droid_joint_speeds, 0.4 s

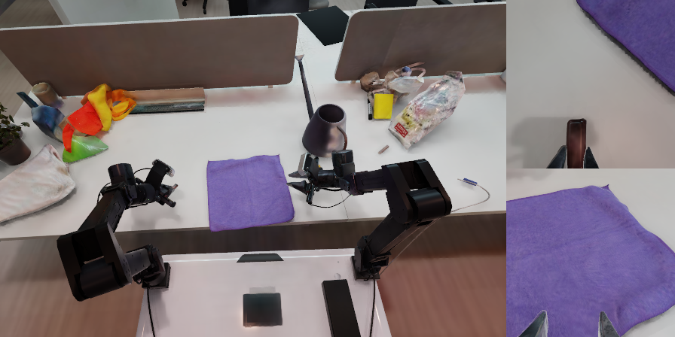R joints 11 89 28 17 -54 -40, 282 -118 77, 27 87 -41, 95 -30 1, 33. L joints 17 64 29 -25 34 46, 264 292 75, 54 -39 -74, -59 -81 0, 11. Camera -194 7 847, 57 0 -82, -3 -100 -3

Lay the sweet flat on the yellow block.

[0.33, 0.45, 0.55, -0.47, -0.16, -0.43, 0.63, -1.06, 0.31, 0.20, 0.21, -0.15, -0.15, 1.00]
